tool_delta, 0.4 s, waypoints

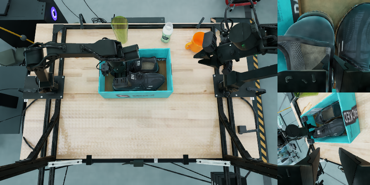R 220 643 272, -70 72 7, 67 68 -31, 31. L -75 863 284, 16 98 -11, -7 12 99, 6. Camera 981, 0 98 22, 100 0 0

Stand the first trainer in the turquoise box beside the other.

R500500500500500500501 L502501512500501500494
